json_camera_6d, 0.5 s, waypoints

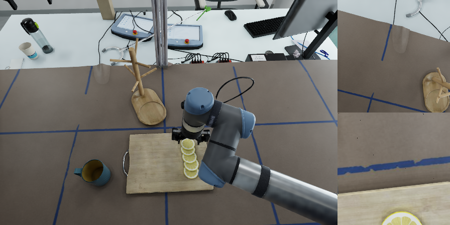R 83 123 762, 0 51 86, 100 6 -3, 77. L -374 -296 507, 0 52 86, 96 -25 15, 88. Camera 759, 0 -51 -86
{"right": {"position": [0.083, 0.123, 0.762], "rotation": [0.065, -0.858, 0.509, 0.998, 0.057, -0.031], "gripper": 0.077}, "left": {"position": [-0.374, -0.296, 0.507], "rotation": [-0.295, -0.818, 0.494, 0.955, -0.255, 0.150], "gripper": 0.088}}

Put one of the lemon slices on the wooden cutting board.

{"right": {"position": [0.080, 0.129, 0.770], "rotation": [0.067, -0.858, 0.509, 0.998, 0.059, -0.032], "gripper": 0.048}, "left": {"position": [-0.374, -0.296, 0.507], "rotation": [-0.295, -0.818, 0.494, 0.955, -0.254, 0.150], "gripper": 0.088}}
